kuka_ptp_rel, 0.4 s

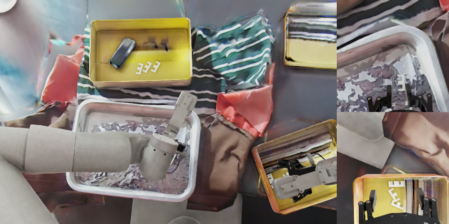R joints 87 86 -111 -126 15 8 65, 214 -215 101, -17 37 -91, 91 41 0, 69. L joints -79 43 111 -125 -133 14 66, 303 89 55, 27 -9 -96, -32 -95 -1, 23. Camera 186 86 1000, 21 2 -98, 8 -100 0

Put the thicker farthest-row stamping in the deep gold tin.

R: GRIP(70.0)
L: PTP_REL {A1 0.13, A2 -0.24, A3 0.69, A4 -0.63, A5 0.38, A6 -1.07, A7 0.21}
L: GRIP(22.7)
